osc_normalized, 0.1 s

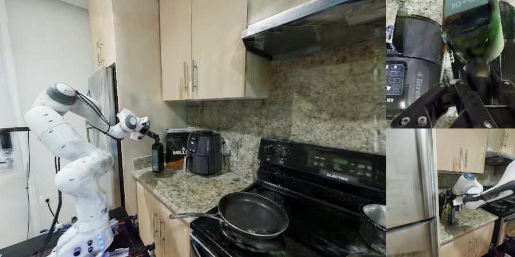R 484 395 280, 75 1 -67, -3 100 -2, 31. Camera -43 -740 544, 61 78 -14, 79 -62 0

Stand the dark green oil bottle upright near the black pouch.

[0.000, -0.002, -0.027, -0.001, 0.001, -0.004, 1.00]
